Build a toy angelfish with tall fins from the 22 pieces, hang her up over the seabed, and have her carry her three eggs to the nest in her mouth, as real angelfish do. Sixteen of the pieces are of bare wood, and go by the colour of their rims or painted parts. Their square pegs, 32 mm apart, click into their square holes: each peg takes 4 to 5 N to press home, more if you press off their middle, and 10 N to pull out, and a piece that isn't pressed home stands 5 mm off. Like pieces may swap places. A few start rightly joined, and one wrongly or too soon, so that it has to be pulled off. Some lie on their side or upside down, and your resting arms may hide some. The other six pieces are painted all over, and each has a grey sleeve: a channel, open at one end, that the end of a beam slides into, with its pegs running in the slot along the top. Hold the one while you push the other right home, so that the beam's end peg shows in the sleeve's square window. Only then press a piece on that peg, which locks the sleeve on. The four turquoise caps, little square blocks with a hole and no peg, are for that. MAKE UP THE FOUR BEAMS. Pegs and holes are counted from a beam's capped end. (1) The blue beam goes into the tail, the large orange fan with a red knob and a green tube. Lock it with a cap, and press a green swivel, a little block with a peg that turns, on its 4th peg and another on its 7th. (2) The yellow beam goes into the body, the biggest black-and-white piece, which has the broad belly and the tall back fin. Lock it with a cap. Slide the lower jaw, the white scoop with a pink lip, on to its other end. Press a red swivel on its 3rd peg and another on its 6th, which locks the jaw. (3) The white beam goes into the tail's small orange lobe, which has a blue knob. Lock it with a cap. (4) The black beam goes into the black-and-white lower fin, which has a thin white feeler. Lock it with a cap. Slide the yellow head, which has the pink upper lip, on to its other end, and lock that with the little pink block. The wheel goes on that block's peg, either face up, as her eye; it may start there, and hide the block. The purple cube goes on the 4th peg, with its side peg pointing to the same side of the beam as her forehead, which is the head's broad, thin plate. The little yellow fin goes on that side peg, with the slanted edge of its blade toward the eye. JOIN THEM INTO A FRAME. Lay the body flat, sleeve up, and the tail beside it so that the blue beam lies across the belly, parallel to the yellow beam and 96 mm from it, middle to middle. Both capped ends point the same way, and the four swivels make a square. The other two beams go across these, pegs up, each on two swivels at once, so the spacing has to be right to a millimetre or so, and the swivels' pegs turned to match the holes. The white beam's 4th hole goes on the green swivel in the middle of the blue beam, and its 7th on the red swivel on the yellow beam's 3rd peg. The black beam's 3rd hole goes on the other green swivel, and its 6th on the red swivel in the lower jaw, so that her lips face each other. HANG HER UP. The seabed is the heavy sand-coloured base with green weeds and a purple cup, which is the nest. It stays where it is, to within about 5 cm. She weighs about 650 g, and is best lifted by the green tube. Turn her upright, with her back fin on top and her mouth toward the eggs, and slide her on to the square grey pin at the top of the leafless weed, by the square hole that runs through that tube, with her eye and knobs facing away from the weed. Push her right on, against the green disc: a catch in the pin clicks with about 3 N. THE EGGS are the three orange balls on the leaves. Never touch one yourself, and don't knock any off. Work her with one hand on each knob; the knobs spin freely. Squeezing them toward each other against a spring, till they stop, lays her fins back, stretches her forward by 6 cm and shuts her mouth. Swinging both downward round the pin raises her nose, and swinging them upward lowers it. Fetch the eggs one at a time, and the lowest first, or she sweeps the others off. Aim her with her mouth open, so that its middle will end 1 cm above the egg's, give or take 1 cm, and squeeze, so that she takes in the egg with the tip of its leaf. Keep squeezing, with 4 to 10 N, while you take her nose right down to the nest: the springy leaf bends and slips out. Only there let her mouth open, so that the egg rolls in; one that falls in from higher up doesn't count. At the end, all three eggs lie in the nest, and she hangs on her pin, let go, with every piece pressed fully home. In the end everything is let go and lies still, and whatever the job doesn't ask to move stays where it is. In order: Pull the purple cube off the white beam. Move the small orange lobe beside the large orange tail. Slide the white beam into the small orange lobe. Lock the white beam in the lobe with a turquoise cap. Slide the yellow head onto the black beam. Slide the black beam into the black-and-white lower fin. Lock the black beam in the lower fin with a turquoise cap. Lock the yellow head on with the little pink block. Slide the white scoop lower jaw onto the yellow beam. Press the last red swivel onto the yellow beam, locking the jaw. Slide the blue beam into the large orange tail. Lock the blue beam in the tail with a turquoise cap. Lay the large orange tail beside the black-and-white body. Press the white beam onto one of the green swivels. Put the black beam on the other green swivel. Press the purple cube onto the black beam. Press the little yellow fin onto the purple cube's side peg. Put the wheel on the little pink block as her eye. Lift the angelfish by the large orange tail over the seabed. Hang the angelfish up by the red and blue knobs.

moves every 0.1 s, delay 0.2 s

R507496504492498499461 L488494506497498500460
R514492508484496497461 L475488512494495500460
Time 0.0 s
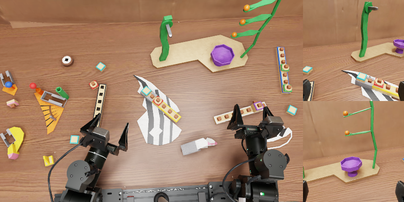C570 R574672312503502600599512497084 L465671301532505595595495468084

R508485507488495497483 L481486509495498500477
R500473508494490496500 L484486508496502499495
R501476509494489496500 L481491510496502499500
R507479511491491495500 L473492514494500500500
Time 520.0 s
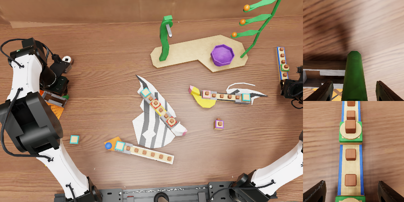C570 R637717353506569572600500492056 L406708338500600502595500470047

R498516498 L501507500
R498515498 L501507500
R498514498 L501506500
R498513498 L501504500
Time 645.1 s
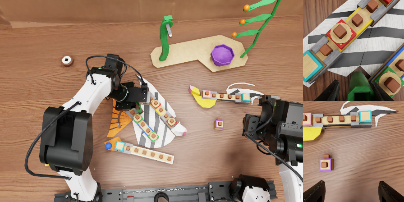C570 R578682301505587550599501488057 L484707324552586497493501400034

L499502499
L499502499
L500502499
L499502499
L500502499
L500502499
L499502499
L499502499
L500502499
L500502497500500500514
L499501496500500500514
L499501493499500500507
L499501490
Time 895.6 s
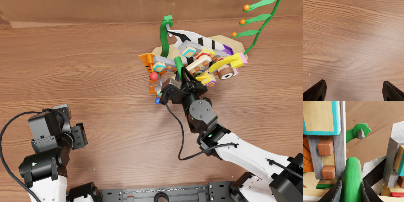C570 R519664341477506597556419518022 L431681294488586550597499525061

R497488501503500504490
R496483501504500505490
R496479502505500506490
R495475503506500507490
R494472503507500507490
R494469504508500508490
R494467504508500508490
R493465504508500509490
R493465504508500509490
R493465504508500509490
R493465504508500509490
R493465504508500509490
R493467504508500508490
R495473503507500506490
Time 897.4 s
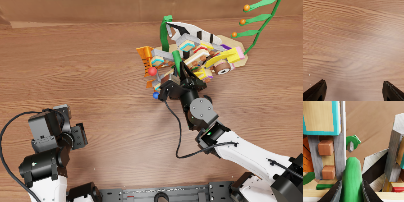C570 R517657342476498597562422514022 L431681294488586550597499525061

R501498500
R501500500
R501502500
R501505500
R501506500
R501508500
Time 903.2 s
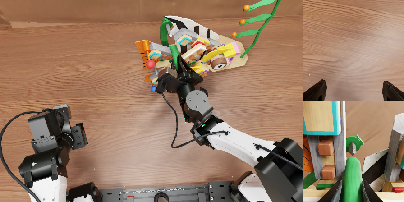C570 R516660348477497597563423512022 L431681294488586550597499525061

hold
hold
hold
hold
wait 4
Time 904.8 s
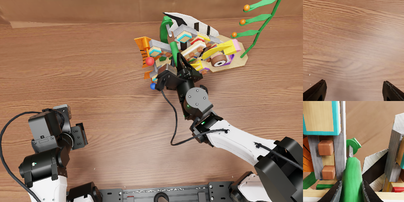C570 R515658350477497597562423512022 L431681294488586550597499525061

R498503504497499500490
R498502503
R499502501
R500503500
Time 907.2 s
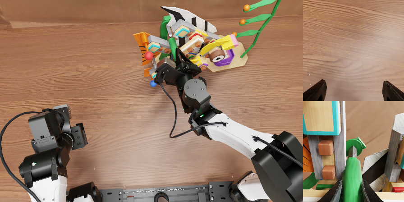C570 R514659355476500597562423515022 L431681294488586550597499525061

R500499502
R500499504
R499499506
R499500507
R498501507
R498501506
R498500506
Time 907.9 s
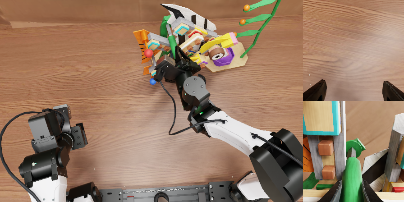C570 R514659357477500597562423515022 L431681294488586550597499525061

R499499506
R499499506
R499499506
R499498504
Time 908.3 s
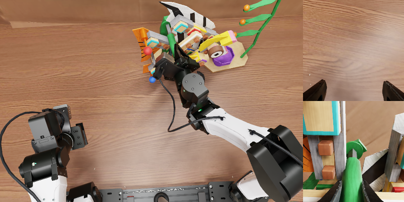C570 R514659359476501597562423515022 L431681294488586550597499525061

R499498502
hold
hold
hold
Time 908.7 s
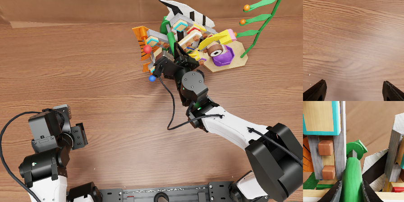C570 R513659360476501597562423515022 L431681294488586550597499525061

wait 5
R499498503
R498498506
R498498509
R497498511
R497498513
R497498514
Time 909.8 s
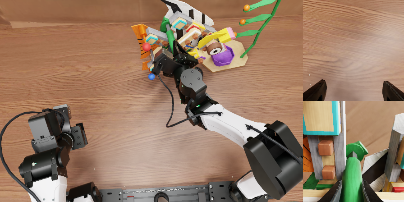C570 R513659363477501597562423515022 L431681294488586550597499525061

R498498510
R498498508
R498498507
R498498508
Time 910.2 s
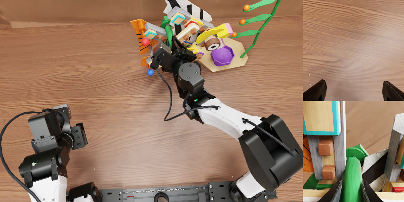C570 R512659367477501597562423515022 L431681294488586550597499525061

R498498508
R498498506
R499498503
R499498503
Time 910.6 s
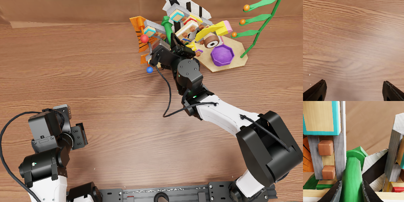C570 R511659370477501597562423515022 L431681294488586550597499525061

R500498500
R500498498
R500498498
R500498498
R500498498
R500498498
R500498498
R500498498
R500498498
R500498498
R500498498
R500498498
R500498498
R500498498
R500498498
R500502499499500503490
R500505501497500506490
R500514501494500507490
R500521502492501507490
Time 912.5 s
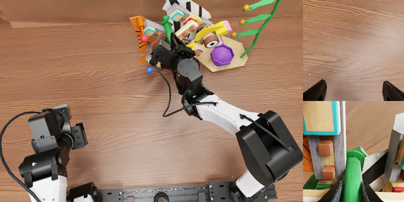C570 R511659370477501597563424516022 L431681294488586550597499525061

R500532502489501503490
R500543501486501499490
R501547500486501498535
R502552499485500497535
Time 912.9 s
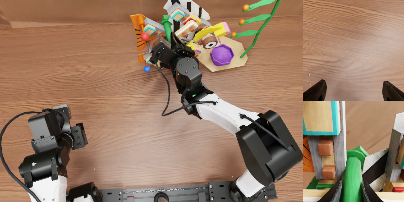C570 R510659371477503597567427518026 L431681294488586550597499525061

R502553498486500496526
R503557495486500495500
R504554492487500494500
R504551490488500495500
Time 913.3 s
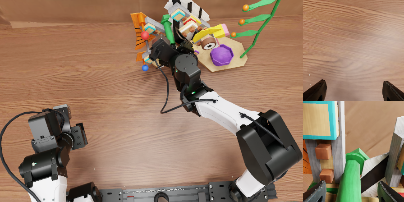C570 R510659372478504597568429518056 L431681294488586550597499525061

R506549483488500495500
R507548476488500495500
R510547466489500495500
R513544458490501495500
R513541452490501496500
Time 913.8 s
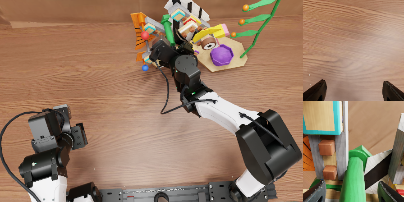C570 R511660369477504597568429519056 L431681294488586550597499525061

R512539450491501496500
R512534453488501498494
R511530457485501499494
R508525462482501501500
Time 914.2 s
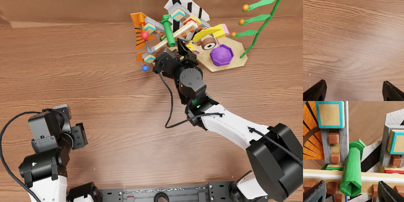C570 R513658359476503597569430519054 L431681294488586550597499525061

R506523465481502502500
R501521470480502504500
R498511475481502506500
R494502479483502508500
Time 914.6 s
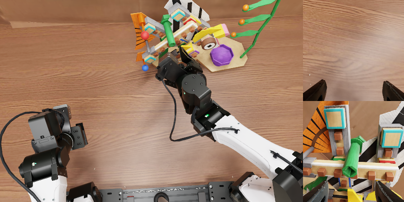C570 R513655349476519595571436531051 L431681294488586550597499525061

R493499481483502509500
R491503484481502509500
R490505486480501509500
R487506489480501510500
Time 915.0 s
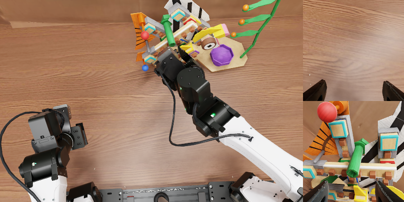C570 R511646345475528593576447537051 L431681294488586550597499525061

R484510491479499509500
R481518494477499508500
R480526496475498507500
R480528499475498506500
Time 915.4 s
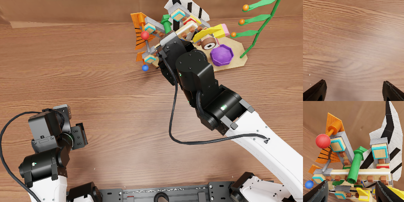C570 R508634343471536589582462542051 L431681294488586550597499525061

R482528500475498506500
R483528502476498506500
R486530503476498505500
R488533505476499504500
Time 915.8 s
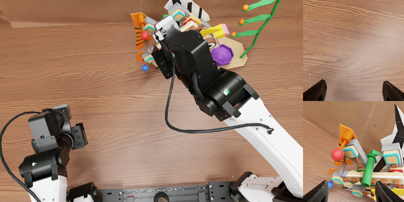C570 R502628343464547581584478550051 L431681294488586550597499525061

R488535505477498504500
R489537505478498503500
R490539504478498502500
R491542504481499499500
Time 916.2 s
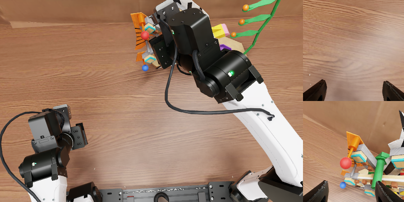C570 R500624345458553574584493553051 L431681294488586550597499525061

R492544504485499497500
R495546502486500495500
R498546501487500494500
R499546501487500493500
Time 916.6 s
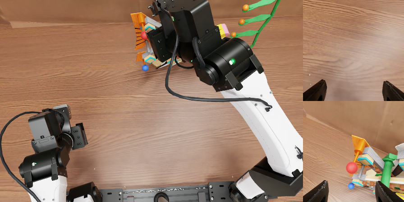C570 R497622346454554570584500555051 L431681294488586550597499525061

R499547501487500493500
R499547501487500493500
R499548501487501492500
R500548501487501492500
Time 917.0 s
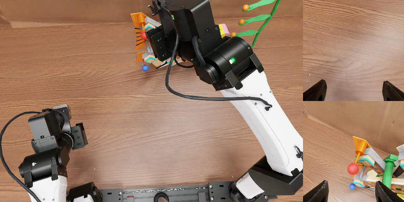C570 R497622346454554570583501555051 L431681294488586550597499525061

R500548501488501492500
R500547500488501492500
R500548500488501492500
R500548500488501492500
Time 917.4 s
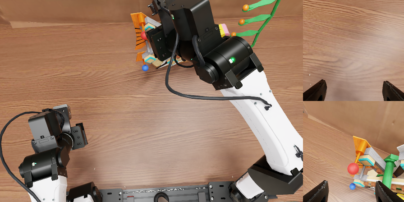C570 R497622346454555570584501555051 L431681294488586550597499525061

R500548500488501492500
R500548500488501492500
R500500500500500500500
R500500500
hold
R500505500
R500506499
R501506500
R500508500
R500512500497500498500
R501515500496500497500
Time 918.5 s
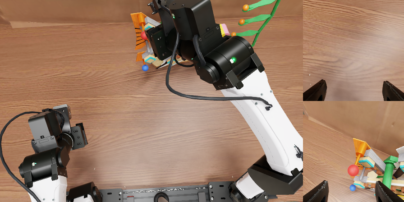C570 R497621346453553570583501555051 L431681294488586550597499525061

R501515500496500497500
R501515500496500497500
R501515500496500497500
R500515500496500497500
R500513500497500498500
R500512501497500498500
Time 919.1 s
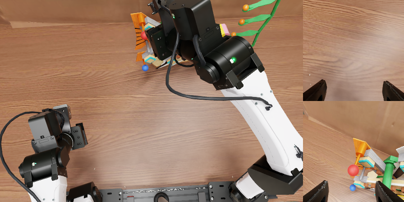C570 R497621346453554570583501555051 L431681294488586550597499525061

R500512501497500498500
R499512501497500498500
R499511501497500498500
R499511501
R499510501
R499508501
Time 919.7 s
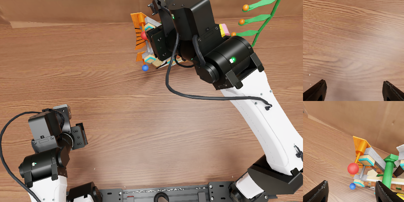C570 R497622346454555569584501555051 L431681294488586550597499525061

R500508501
R499508501
R500508501
R500508501
R499508501
R499508501
R500508501
R499508501
R499508501
R489506494499504504500 L500485500501502500490
R479505487500509509500 L500470500502504500490
R480507485499509509500 L500467503503505501495
R487513482498511510500 L502462506504506500500
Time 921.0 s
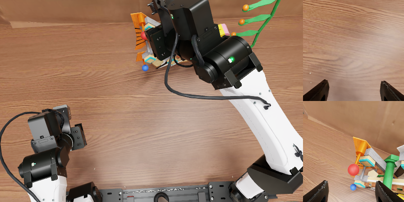C570 R494622346453552571585504553051 L431678293488586549597500525052

R495513486500513512500 L504461504503507499500
R496518485500514512500 L504455506504508499500
R499516487499511508500 L504466506504507500500
R503521491499511508500 L505467506503507500500
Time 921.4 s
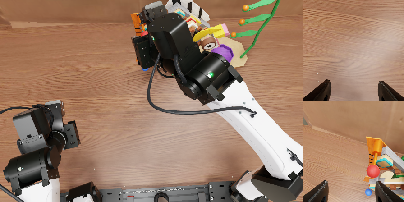C570 R487627342454547575588514546051 L431665293489584553598500521052

R506524494501512510500 L507464504502507499500
R507529493500512511500 L507456507503508499500
R508524492499509507500 L506466506504507499500
R508524492499510508500 L507467507504507499500
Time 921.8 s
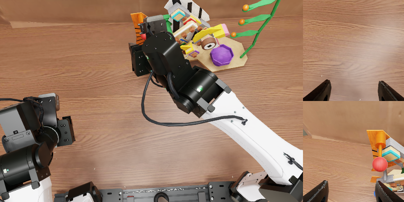C570 R486634342456542580590524537051 L432653294492583555599500515052

R507524493501511510500 L510465507502507499500
R507529492501511511500 L511457510503508499500
R508525492499509507500 L509469508503507499500
R508526492499510508500 L514472512503507499500
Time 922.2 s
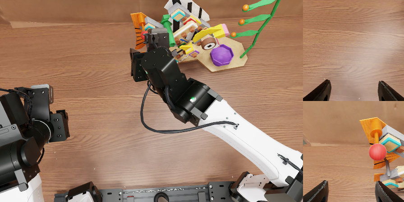C570 R486641342459536584590533529051 L433641296494582557599499511052

R507524493501511510500 L520471514502508499500
R507531492500512511500 L523463518504508499500
R509526493499509507500 L515474512502504499500
R509527493499510508500 L518485516502503499500
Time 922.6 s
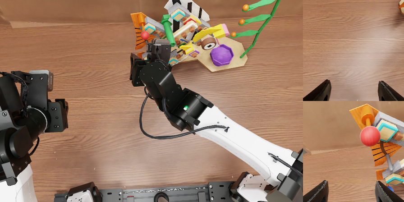C570 R486649342464532588588544520051 L439630302501580560600498501052

R507531494500511509500 L525492521501503499500
R506539493499512510500 L530493527502504499500
R506537494498509505500 L519494522
R507542495497510504500 L519496522502500500500
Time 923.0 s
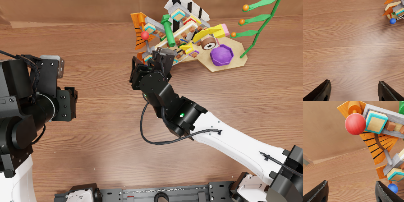C570 R486652341467525591583554515051 L447627307506579561600497493052

R506543496498510506500 L523495525503501500500
R506548495498511508500 L530496530503502500500
R507544494497509504500 L521498522
R508544493497510504500 L521498522502501500500
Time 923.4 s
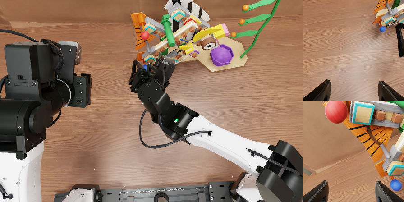C570 R486660342472521594577563509051 L455626315509578562599497489052

R507540494498511507500 L524495526504502500500
R507546493498512508500 L531495530504503500500
R508542493497509504500 L523499523
R509542493497510505500 L522499523502502500500
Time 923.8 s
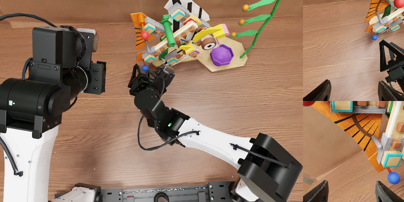C570 R486669342479519596570571501051 L464627324512576563599497484052

R509539493499511507500 L525495526504503500500
R508545492499511508500 L532495530505504500500
R510541491498509504500 L525499522502503501500
R511540493498510504500 L525500522502503501500
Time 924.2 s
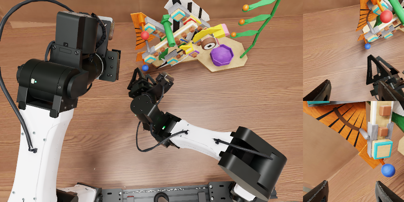C570 R486676343485517597563578496051 L471626332515574565598498480052

R510538495499511507500 L527497525503503500500
R509543495499511508500 L533498530504504500500
R508533495498509505500 L524501522502503500500
R507522500499506503500 L521507519502503500500
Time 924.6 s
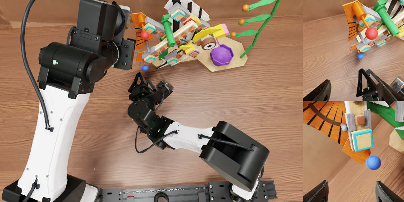C570 R487686343492517598555583490051 L479626340518573566597499476052

R506512505500505502500 L519508517503503500500
R504511508500504501500 L520510516503504500500
R504509511 L516520514499503502500
R505507514 L512525513497503503500
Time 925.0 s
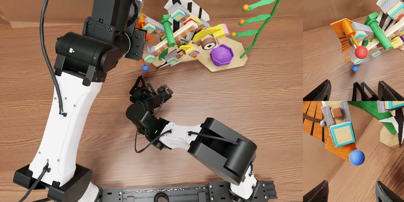C570 R487691344495518598552585487051 L485626346521569569596498473052

R505506515 L510524511497502503500
R503507509 L508518507498502502500
R501506503 L507515506498502502500
R500506500 L507515506499502502500
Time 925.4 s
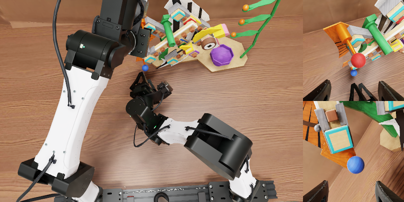C570 R488691349498517598550586486051 L486630349521570568596498472052

R500506500 L508516508499502502500
R500506500 L507518507498502502500
R501507500 L507516507498502502500
R501507500 L507516506497502502500
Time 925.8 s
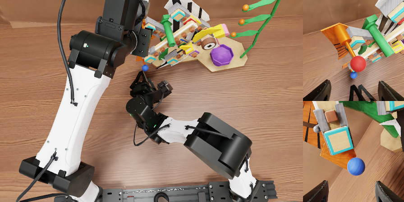C570 R487691349498517598549586486051 L487632351521569569596498472052

R501507499 L506515505497502502500
R501506499 L506512504498502502500
R501506500 L505509503
R501506499 L505509502
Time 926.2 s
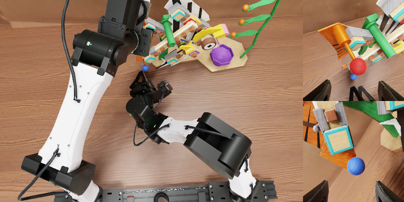C570 R487691349497517598550586486051 L488634352521570568596499472052

R501506499 L505508502
R501506499 L505509502
R501506499 L505509502
R501506499 L505509502
R501505500 L505509502
R501504499 L505509502
R501503499 L505509502
R501502499 L505509502
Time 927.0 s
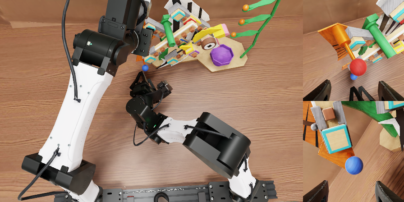C570 R487692349498518598551585486051 L488634352521570568596499472052

R501502499 L504509501
R501502499 L504507500
R501502499 L504504500
R502502499 L504503500
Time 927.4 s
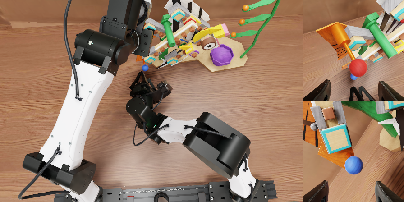C570 R487692349498518598551585486051 L488635352521571568596499471052

R502502499 L503503500
R502503499 L503503500
R502503499 L503503500
R502503499 L503504500
R502503499 L503503500
R502503499 L503504500
R502503499 L503503500
R502503499 L503503500
R502503499 L503503500
R502503499 L503503500
R502503499 L503503500
R502503499 L502502501
R502503499
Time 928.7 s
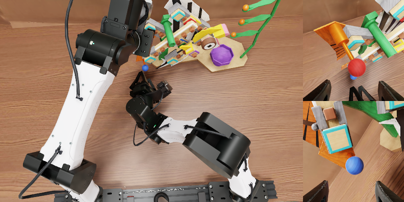C570 R487692349497517598551585486051 L489635352521571567596500470052

R501503499
R501503499
R501502499 L499498500
R501502499 L500498499
